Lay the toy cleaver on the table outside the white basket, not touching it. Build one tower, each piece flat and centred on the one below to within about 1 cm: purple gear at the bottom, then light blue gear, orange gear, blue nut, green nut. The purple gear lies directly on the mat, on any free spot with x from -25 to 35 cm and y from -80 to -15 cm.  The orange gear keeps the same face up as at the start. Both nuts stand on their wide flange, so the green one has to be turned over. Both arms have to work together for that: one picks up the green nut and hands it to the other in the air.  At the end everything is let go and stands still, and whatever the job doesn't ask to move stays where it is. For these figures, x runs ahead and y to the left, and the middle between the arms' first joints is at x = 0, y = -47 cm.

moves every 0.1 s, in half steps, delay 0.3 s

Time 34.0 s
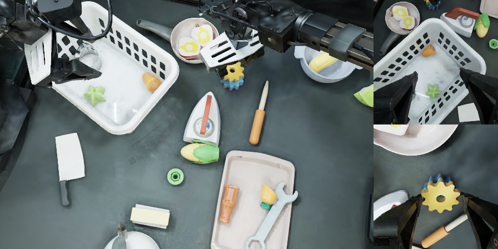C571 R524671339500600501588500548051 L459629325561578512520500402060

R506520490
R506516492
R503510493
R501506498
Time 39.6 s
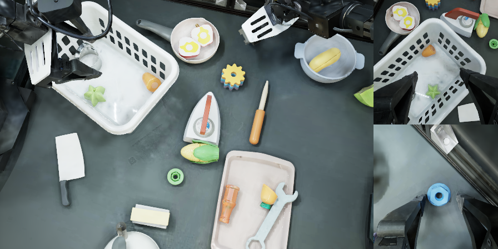C571 R539678370478591535585500553041 L459629325561578512520500402060

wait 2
R500498500500500500469
R500500498500500500469
R498498500500500500482
R498500500500500500488
R500500500500500500488
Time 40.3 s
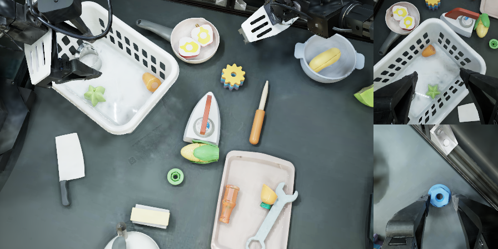C571 R539678370478591535585500553026 L459629325561578512520500402060

R500500498498500500488
R503476495
R504450491500502500490
R500414465500504500490
R492388442502506501490
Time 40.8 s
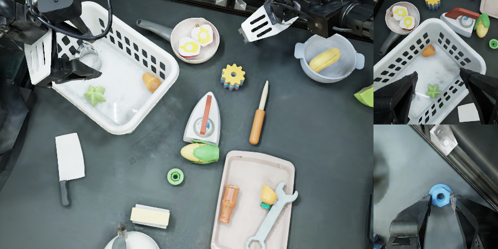C571 R539678370478591535585500553023 L459629325561578512520500402060

R478420396500504500490
R466462364498504499490
R461496353497502497490
R462506359499502496490
